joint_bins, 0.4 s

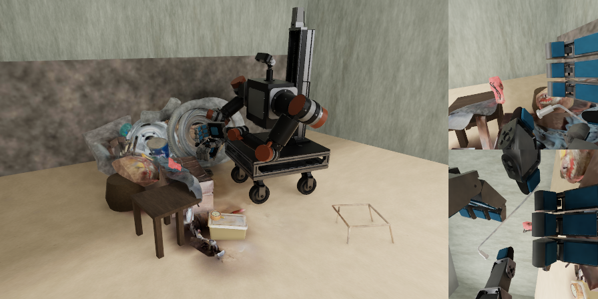R joints 149 -99 12 71 -149 72 -140, 484 -72 365, 73 51 46, -4 -64 77, 0, tips -97 -74 129, -81 -83 112, -50 -88 92, -27 -104 89. L joints -120 -96 -35 87 -20 -27 -101, 461 -1 428, 87 45 -20, 49 -78 39, 41, tips -100 64 137, -101 119 137, -73 133 134, -44 143 128. Camera 943 1739 1035, -32 -88 -34, -94 34 0

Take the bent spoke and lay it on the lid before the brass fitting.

128 128 128 128 128 128 128 1 128 128 128 128 129 127 128 128 128 128 128 128 132 122 129 122 135 133 130 59 128 130 127 132 122 125 132 121 124 131 122 124
